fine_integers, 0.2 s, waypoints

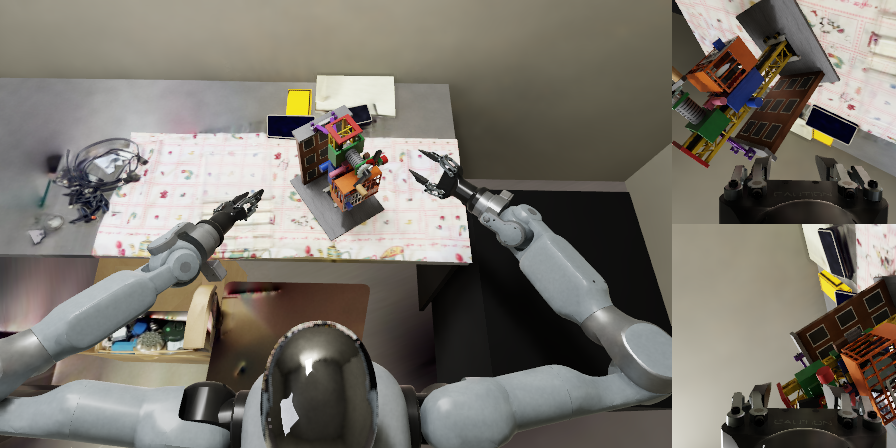R 594 -235 318, 69 71 -11, -46 31 -83, 59. L 520 177 304, 80 -40 -45, 14 85 -51, 50. Camera -1 -19 1221, 43 -1 -90, -2 -100 0
59365,-23537,31829,-13206,10502,-1458,5900,52006,17741,30362,-1519,21012,-6620,4997

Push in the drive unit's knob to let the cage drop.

58961,-24265,32026,-13198,10494,-1466,6005,52021,17765,30361,-1524,21000,-6634,4993
